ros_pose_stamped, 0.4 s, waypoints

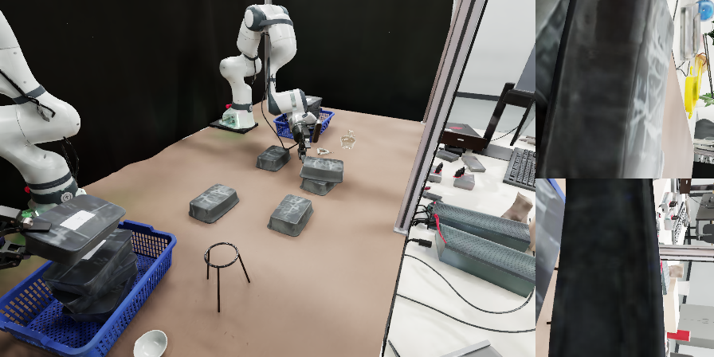R 375 -709 253, 61 72 -33, 20 26 94, 50. L 556 183 92, 55 -76 -34, 21 -27 94, 87. Camera 948 -853 630, -42 75 -51, 87 49 0
right_pose: {position: {x: 0.3747, y: -0.7089, z: 0.2528}, orientation: {x: 0.275, y: 0.767, z: 0.544, w: 0.200}}
right_gripper: {position: 0.0500}
left_pose: {position: {x: 0.5565, y: 0.1829, z: 0.0924}, orientation: {x: 0.778, y: 0.257, z: 0.174, w: 0.547}}
left_gripper: {position: 0.0875}

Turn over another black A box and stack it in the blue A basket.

right_pose: {position: {x: 0.3707, y: -0.7058, z: 0.2345}, orientation: {x: 0.271, y: 0.756, z: 0.561, w: 0.199}}
right_gripper: {position: 0.0099}
left_pose: {position: {x: 0.5755, y: 0.1592, z: 0.0758}, orientation: {x: 0.782, y: 0.251, z: 0.177, w: 0.542}}
left_gripper: {position: 0.0878}
